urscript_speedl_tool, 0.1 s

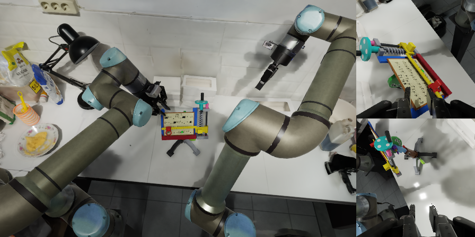R 359 654 611, -42 84 -36, 50 54 68, 24. L -45 710 516, 52 85 -5, -47 24 -85, 27. Camera 1053, 1 83 56, 100 -2 0

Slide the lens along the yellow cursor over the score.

speedl(in_tool([0.000, -0.002, -0.002, 0.00, 0.00, 0.00]), a=5) # right
rq_move(187) # right
speedl(in_tool([0.037, 0.033, 0.054, -0.56, -0.75, 1.32]), a=5) # left
rq_move(176) # left
